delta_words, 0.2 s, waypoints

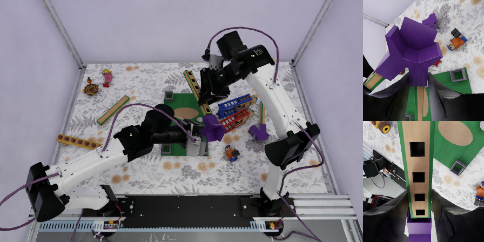R 67 653 464, -59 79 14, 78 52 36, 31. L 60 688 368, 92 35 18, -12 68 -72, 25. Camera 944, -1 86 51, 100 1 0

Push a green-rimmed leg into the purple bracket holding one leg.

R right 2 near 5 tipaway 0 close 31 L down 1 near 1 tipaway 0 close 25
